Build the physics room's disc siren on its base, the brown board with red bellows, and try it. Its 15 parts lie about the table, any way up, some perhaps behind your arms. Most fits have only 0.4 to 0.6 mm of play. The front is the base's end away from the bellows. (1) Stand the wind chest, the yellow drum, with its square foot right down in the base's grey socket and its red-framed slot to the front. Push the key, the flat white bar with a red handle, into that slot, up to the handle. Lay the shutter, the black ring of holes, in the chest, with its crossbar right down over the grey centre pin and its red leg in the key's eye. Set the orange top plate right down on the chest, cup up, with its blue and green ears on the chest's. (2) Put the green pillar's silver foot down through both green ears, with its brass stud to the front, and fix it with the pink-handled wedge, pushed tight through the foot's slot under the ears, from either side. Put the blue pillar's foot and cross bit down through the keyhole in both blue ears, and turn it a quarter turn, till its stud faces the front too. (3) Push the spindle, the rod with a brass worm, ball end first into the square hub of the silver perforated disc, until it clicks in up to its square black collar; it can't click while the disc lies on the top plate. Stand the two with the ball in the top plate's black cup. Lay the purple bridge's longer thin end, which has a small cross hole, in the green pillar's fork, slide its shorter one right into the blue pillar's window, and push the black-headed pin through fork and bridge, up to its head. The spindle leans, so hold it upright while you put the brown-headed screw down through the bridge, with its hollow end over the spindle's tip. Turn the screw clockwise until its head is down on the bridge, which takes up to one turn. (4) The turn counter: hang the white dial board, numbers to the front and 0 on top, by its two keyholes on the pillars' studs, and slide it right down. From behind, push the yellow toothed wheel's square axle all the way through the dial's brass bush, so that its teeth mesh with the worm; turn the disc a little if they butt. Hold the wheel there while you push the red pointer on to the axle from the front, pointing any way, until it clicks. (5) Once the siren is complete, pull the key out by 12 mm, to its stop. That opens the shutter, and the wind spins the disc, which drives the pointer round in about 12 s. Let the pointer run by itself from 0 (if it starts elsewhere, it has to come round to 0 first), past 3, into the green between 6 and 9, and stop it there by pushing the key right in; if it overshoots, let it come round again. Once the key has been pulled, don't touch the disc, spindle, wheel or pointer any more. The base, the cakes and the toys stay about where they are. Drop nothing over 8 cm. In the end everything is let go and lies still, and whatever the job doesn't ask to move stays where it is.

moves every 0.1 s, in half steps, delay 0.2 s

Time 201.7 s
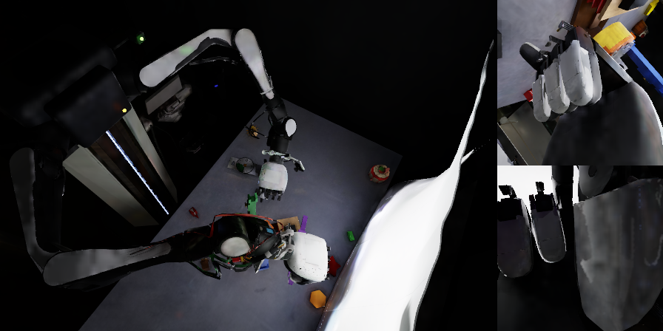C561 R533673285506598517404501527019 L517726353460592505490501400030

R479476548504476501490
R468486540504478501490
R452496538506472501490
R454498529506478501490
R452502522504480501490
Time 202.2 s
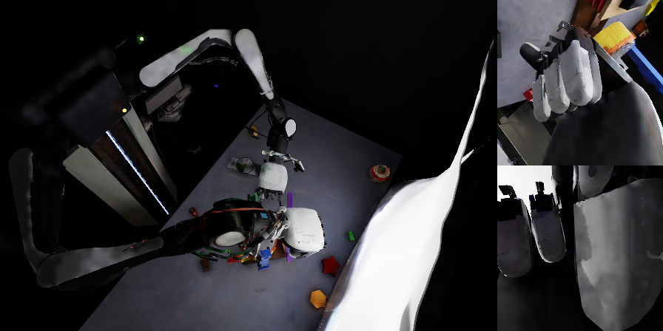C561 R524669298498598521400498501019 L517727353460591505490501400030

R452504520504480499490
R453506518506482501490
R465506510504488501490
R472506508502490500490
R476508507502492498490
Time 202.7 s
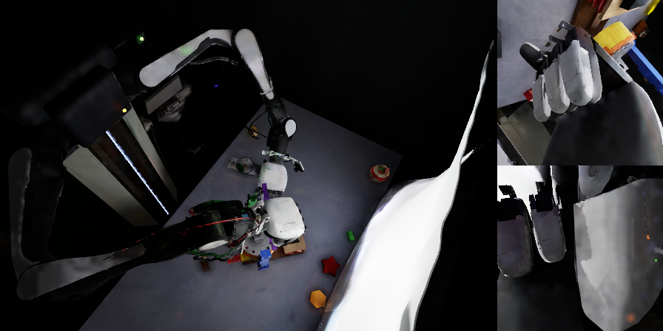C561 R515670302495597523401498487019 L517727353460591505490501400030

R478508507504494499490
R481506504502494500490
R487504503
R493508503
R498510502
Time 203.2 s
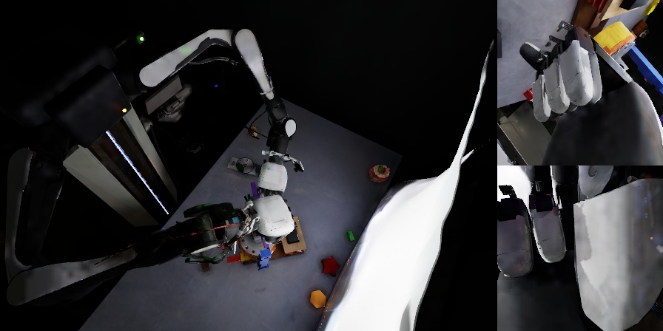C561 R510672304493597524402498481019 L517727353460591505490501400030

R498514500500498500490
R500512500
R500506500
hold
hold
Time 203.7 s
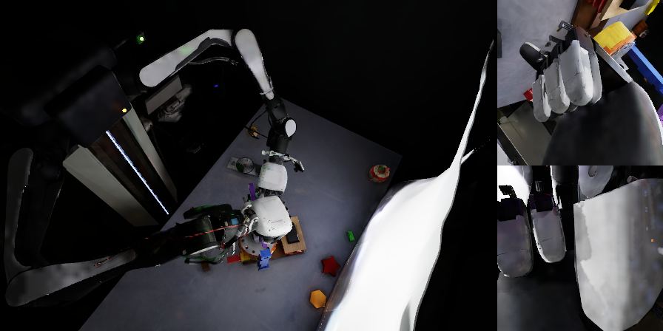C561 R510674304493597524402497480019 L517727353460591505490501400030

hold
R500502500502500498490
R500504500
R498506500502500498490
R498506502502500498490
R498504502
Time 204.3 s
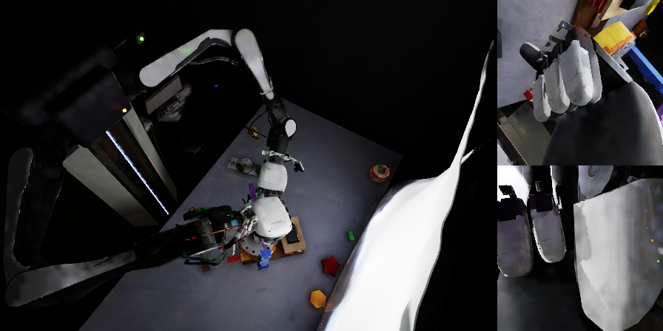C561 R510675304494597525402499480019 L517727353460591505490501400030

hold
R500502500
R500504500
R500506500
R500508500
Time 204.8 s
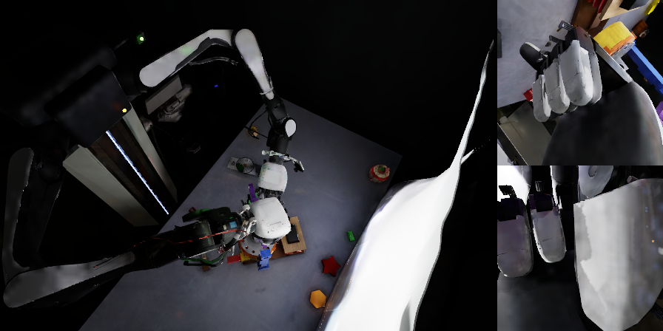C561 R510675304494596526402499480019 L517727353460591505490501400030

R500506502
hold
R498500502
R498500500
R498500498
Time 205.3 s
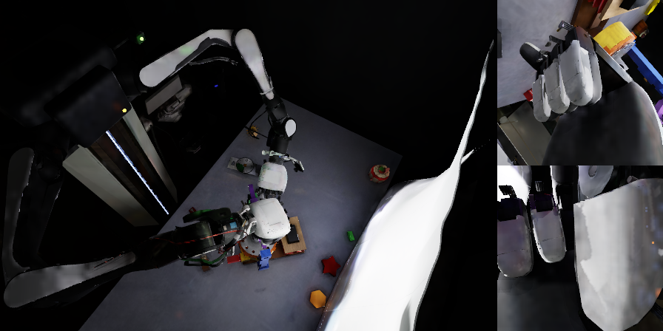C561 R510677304494596526402499480019 L517727353460591505490501400030

R498500498
R500502498
R504502499
R504502501
R504502501
R503502503
R501500504
